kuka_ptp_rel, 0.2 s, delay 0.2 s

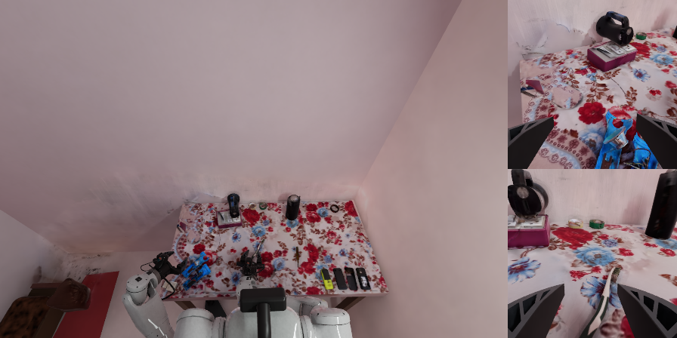R joints -72 -82 13 -82 38 -2 -81, 421 28 54, 94 -16 -31, -14 -99 8, 51. L joints 103 -74 -140 -112 14 35 -83, 361 399 182, 75 -35 -57, -41 -91 2, 90. Camera -86 17 1300, 68 0 -73, -2 -100 -1

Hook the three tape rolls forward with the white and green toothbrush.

R: PTP_REL {A1 -2.01, A2 -2.46, A3 1.10, A4 0.55, A5 -0.57, A6 -0.46, A7 -2.20}
R: GRIP(49.9)
